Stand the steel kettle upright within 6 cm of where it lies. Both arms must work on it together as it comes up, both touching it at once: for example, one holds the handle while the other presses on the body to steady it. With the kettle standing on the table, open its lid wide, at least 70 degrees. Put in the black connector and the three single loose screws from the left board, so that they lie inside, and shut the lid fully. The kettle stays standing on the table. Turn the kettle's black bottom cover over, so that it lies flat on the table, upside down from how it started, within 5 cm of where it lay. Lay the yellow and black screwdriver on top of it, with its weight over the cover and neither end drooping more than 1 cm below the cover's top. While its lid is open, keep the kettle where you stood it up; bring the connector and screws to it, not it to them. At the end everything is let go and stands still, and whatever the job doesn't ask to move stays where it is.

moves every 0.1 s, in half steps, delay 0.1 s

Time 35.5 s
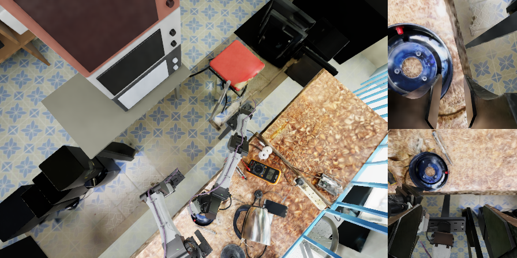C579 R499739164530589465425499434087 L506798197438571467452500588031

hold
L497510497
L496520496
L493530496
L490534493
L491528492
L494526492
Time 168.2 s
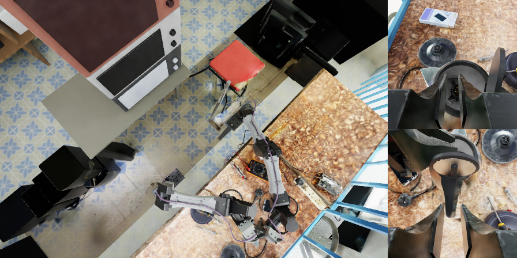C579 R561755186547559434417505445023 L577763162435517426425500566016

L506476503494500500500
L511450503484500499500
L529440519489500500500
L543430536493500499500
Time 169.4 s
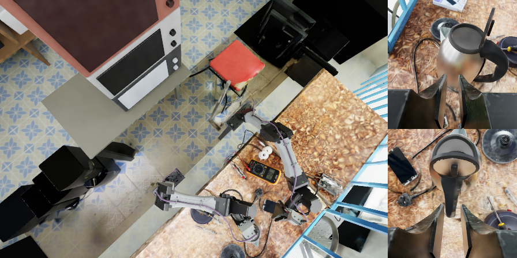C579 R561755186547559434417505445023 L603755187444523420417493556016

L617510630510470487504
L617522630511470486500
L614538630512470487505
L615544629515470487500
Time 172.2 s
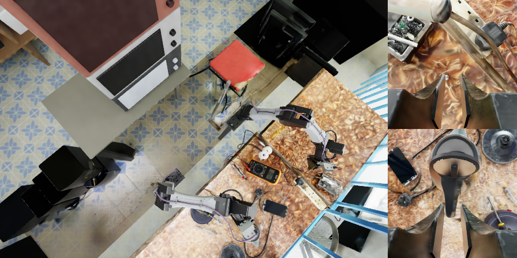C579 R561755186547559434417505445023 L679798245500549413400498498021

L510516501
L507514501
L504506501
hold
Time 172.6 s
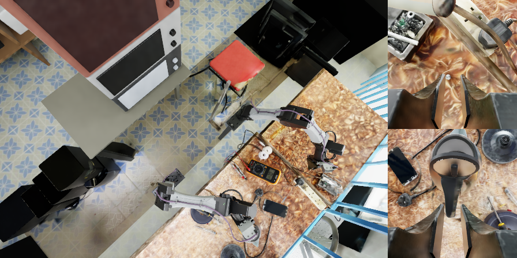C579 R561755186547559434417505445023 L680800245501550413400499498021

hold
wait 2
L504508498
L506516497
L504518496
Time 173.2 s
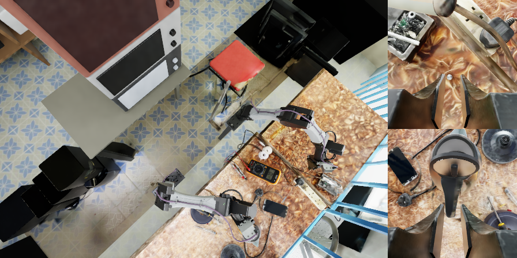C579 R561755186547559434417505445023 L680800245501550413400501499021

L504522496
L506520494
L506516494
L503516494
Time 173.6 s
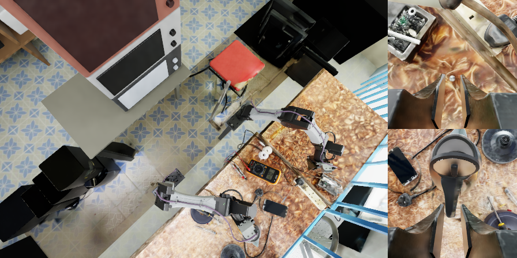C579 R561755186547559434417505445023 L681802245501550413400500499021

L500516497
L497516497
L496516499
L496516499
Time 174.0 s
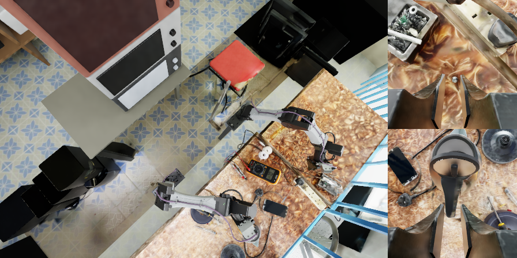C579 R561755186547559434417505445023 L682804244502550413400501499021

L494518500
L492516500
L492514500
L490512502
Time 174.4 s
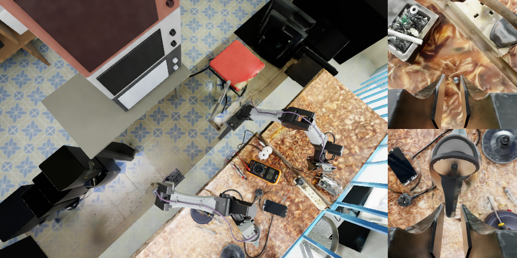C579 R561755186547559434417505445023 L682804244502549413400502499021

L492512503
L492512503
L492512503
L492512503
L492512503
L493508502
L496504502
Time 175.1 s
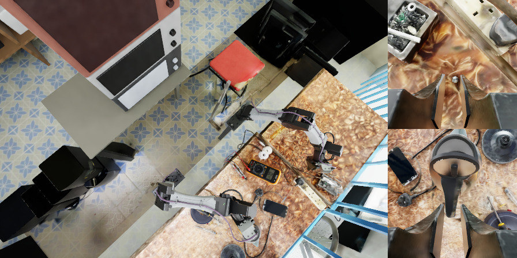C579 R561755186547559434417505445023 L682806244502550413400501499021

hold
hold
L496502502
L494502500
L493502502500498503494
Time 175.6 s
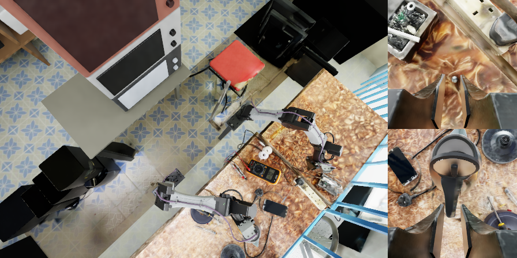C579 R561755186547559434417505445023 L682806244502550413400501499021

L493502502502498504494
L494502503
L497502506
L497502506
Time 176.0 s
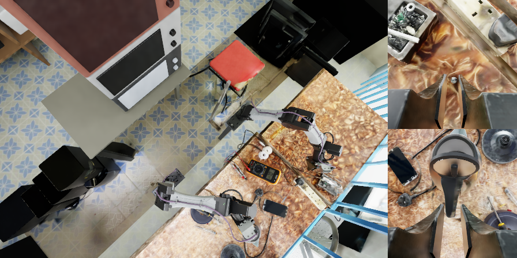C579 R561755186547559434417505445023 L682806244502549413400501499016

L497502506
L497502506504498501484
L497502506504498501484
L499502504503498500494
L499500504503498500494
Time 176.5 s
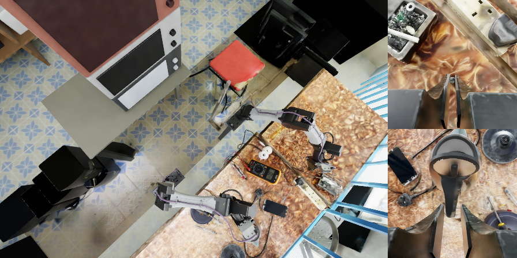C579 R561755186547559434417505445023 L682806244502549413400500498007

L499502504503498500494
L499502504
L499502504
L499502504
L497502506
L499500504
L499502504
L499502504
L499502504
L496478513
L495456520
L481426532
L468398536
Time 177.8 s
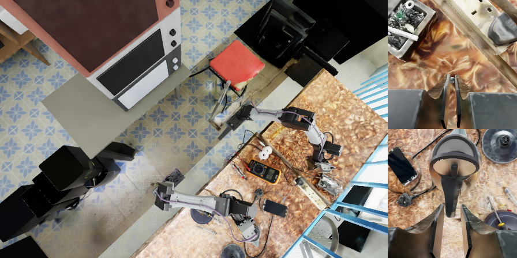C579 R561755186547559434417505445023 L680806245502551414400499497007

L453362527496504496494
L444336513491506489494
L416330481484518491494
L393338456480530495494
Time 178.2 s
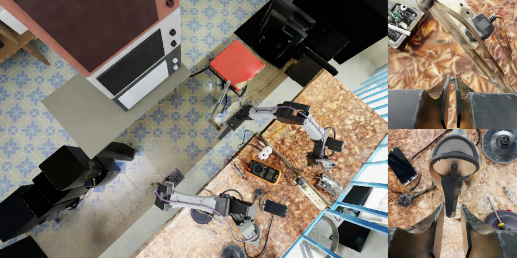C579 R561755186547559434417505445023 L673792250502553415400497496007

L371360424477542501494
L355372406472550506494
L356372393469552506494
L361362388463550504494
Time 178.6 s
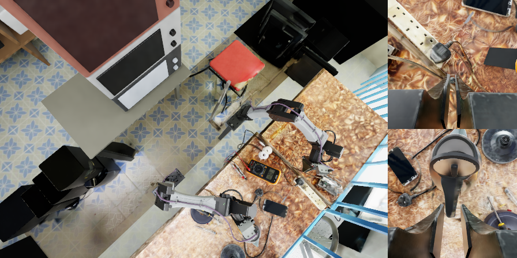C579 R561755186547559434417505445023 L658780243489550414401495510007

L365358380462548502494
L365362378460546504494
L369368373459546502494
L374378369459544502494
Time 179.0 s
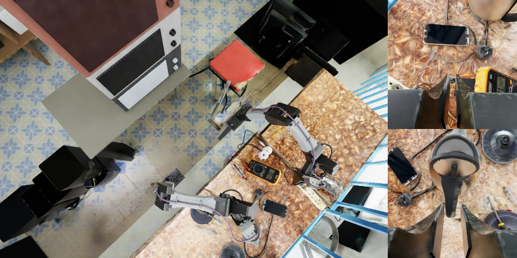C579 R561755186547559434417505445023 L634769223465540416407491535007

L376398366460544504494
L378422365465544508494
L382438369468542508494
L388440374468540508494
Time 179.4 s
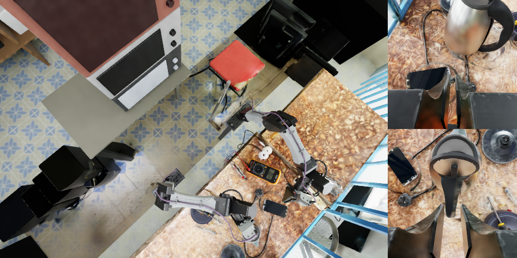C579 R561755186547559434417505445023 L617760205450530419414495551007

L397440385472530506494
L404440395475520503494
L416446412480512501494
L429454418482506499494
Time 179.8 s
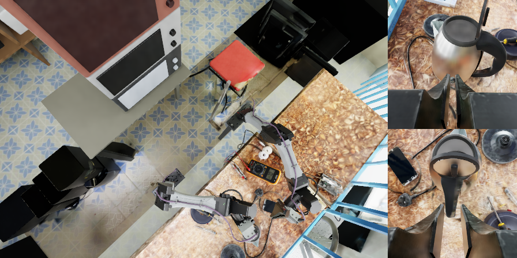C579 R561755186547559434417505445023 L598759184436523426424494564007

L443464424483502498494
L449472426486500498494
L456478433484500499494
L458478443484500499494
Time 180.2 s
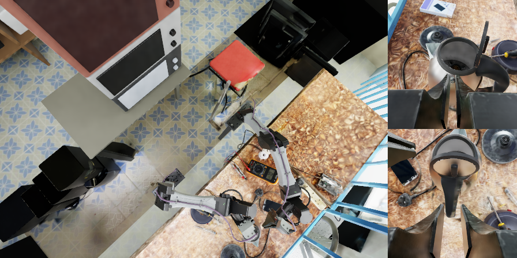C579 R561755186547559434417505445023 L588758175435521427425496566007

L459480450487502499494
L463474449486502498494
L463482454486502498494
L464498466490502499494
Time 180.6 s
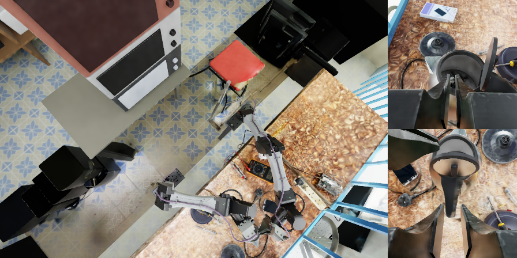C579 R561755186547559434417505445023 L582760166436520426424497565007

L470512477492502500494
L477512478490502499494
L487500482487502499494
L491490483486502500494
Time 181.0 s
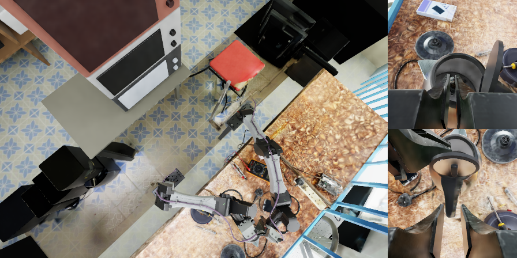C579 R561755186547559434417505445023 L578764164436522426424496565007

L493486485486504500494
L491482486486504500494
L491482486487504499494
L490482488487504499494
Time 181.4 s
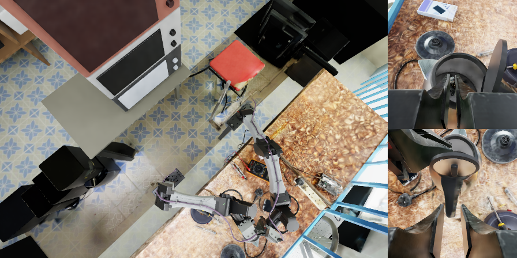C579 R561755186547559434417505445023 L578765164436521426424496565007

L491484489487504499494
L491478492490504499494
L493476496492504500494
L496480499494504500494
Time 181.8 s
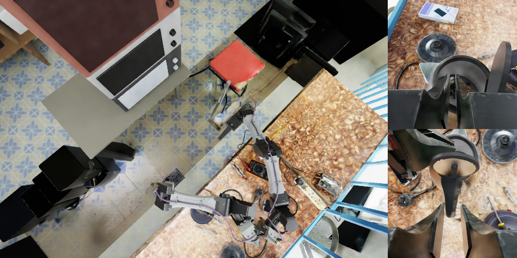C579 R561755186547559434417505445023 L578765162436519426424499565007

L497490503
L497496503
hold
hold
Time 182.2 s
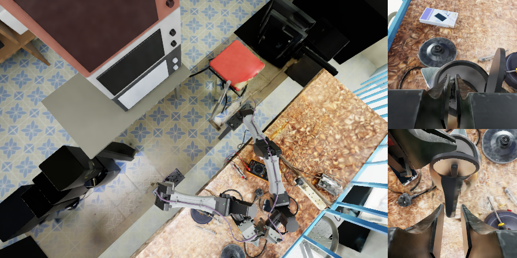C579 R561755186547559434417505445023 L577763162435518426425500566007

L500504503
L500506503
L501506501
L501506501
L501506501503498500526
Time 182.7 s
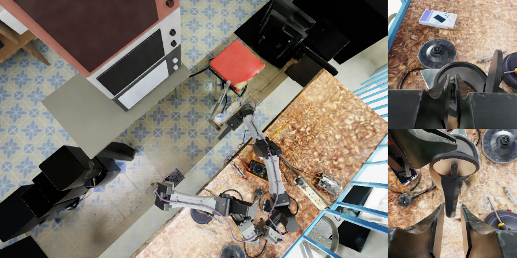C579 R561755186547559434417505445023 L577762162435517426425500566007

L501506501503498500526
L501506501503498500521
L501506501
L501506501
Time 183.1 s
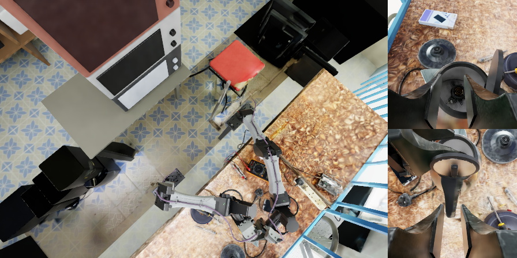C579 R561755186547559434417505445023 L577762162435517426425500566032

L501506501
L501506501
L501506501
L501506501
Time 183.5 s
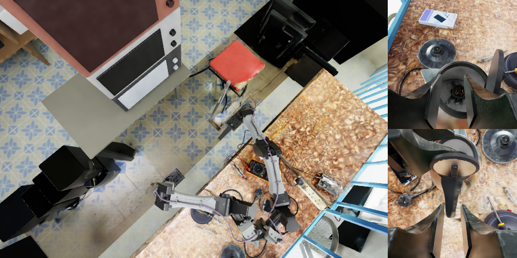C579 R561755186547559434417505445023 L577762162435517426425500566032

hold
hold
L500494500
L500494500
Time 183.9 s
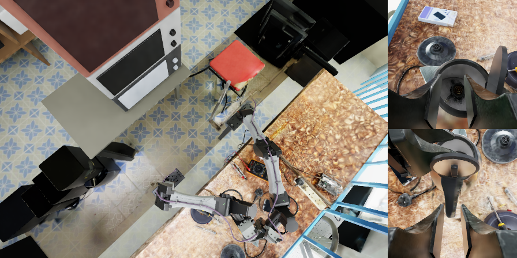C579 R561755186547559434417505445023 L577764162435518426425499566032

L500492500
L500492500
L500492500
L500492500
L500492500
L500492500
L500492500
L500492500
L500492500
L500494500
L500494500
L500494500
L500494500
L500494500
L500494500
L500494500
L500494500
L500494500
L500494500
L504474498490500499500
L510454498482500499500
L521440509482500499500
L533428520484500499500
L544426541493502499500
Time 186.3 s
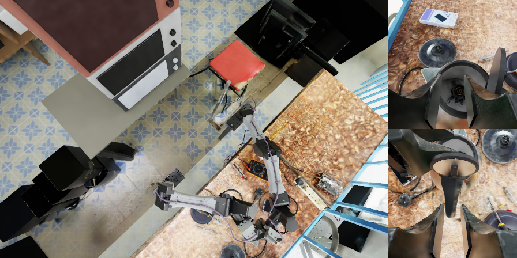C579 R561755186547559434417505445023 L577762162435517426425501566032

L558430558500502500500
L564448572508500500500
L561468580511498500500
L550486586514492497500
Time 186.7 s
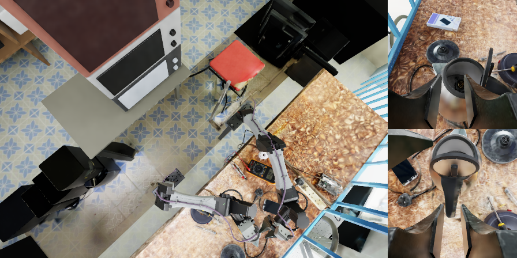C579 R561755186547559434417505445023 L586752169437516424423501563032

L543494591514488494500
L536492578511486491500
R511496480500504500500 L542488575511478488500
R524494460500506500500 L547494575512472487500
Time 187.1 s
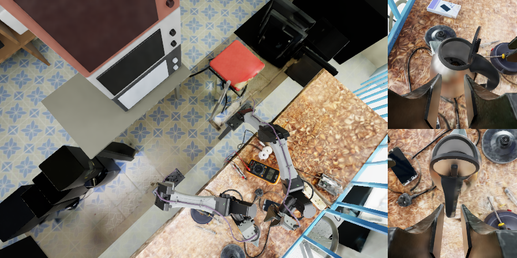C579 R561755186547559434417505445023 L591750182442523422419496559032

R527494454500508500500 L544504567514472488500
R533500448500506503500 L548506568514470488500
R534506450 L551508574515468487500
R533506457502500504500 L548512568517470488500
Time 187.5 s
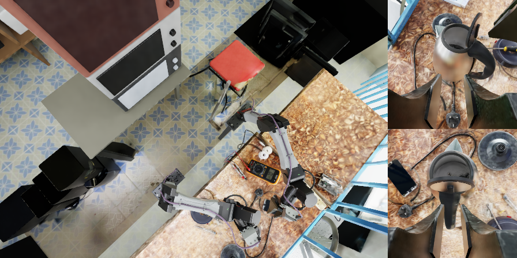C579 R565753178544557431414507450023 L595748193454531417412496547032

R534512455 L548506565515470487500
R538518457 L545506562514472488500
R543528455 L537514549512480490500
R544536454 L529516530508486494500
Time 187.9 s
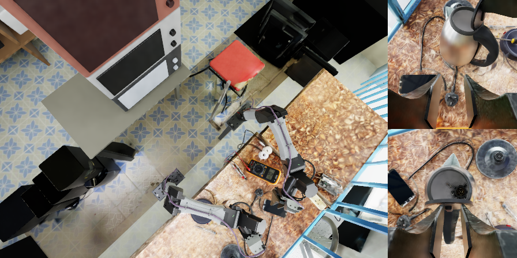C579 R568754171542558431413505451023 L600747203467539414406497535032

R537528467 L522516515506492494500
R536528474 L516518509504496496500
R532528478 L513512510
R532530478 L512510508
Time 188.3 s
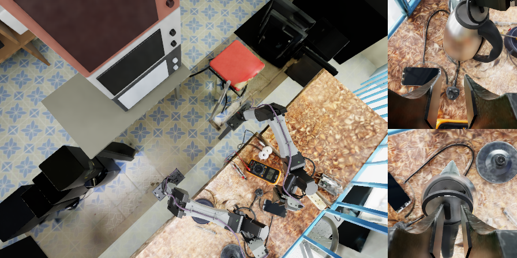C579 R571758166542559431413504451023 L602748205471541414405498531032

R531532479 L512508508
R526536484 L509502505
R522538488 L503496503
R520542491 L499494501
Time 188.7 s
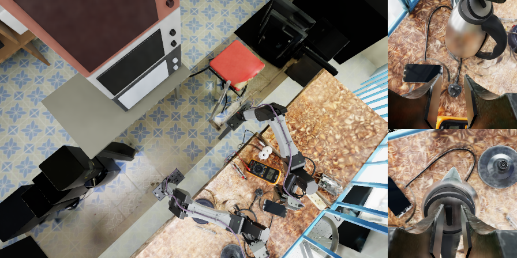C579 R574760164543558431413505451023 L603749206472542414405499530032

R518546492 L499496501
R518548492
R517548494
R514544494
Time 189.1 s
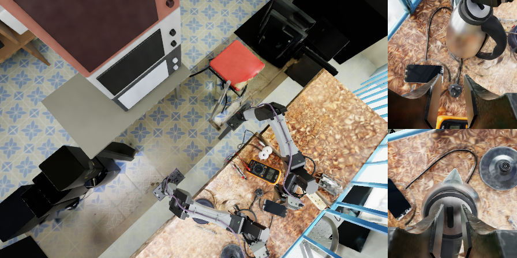C579 R574762163543557430413506451023 L603748206472542414405500531032

R513538495
R511534497
R511532497
R511532497
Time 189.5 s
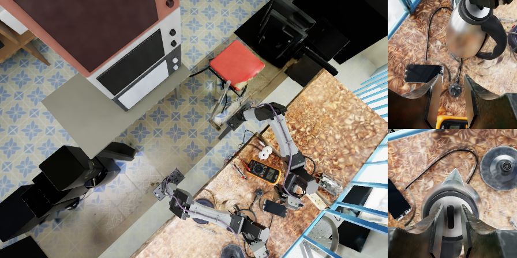C579 R575763163543557430413506451023 L603748206472542414405500531032

R511532497
R507530498
R506520500
R501508501
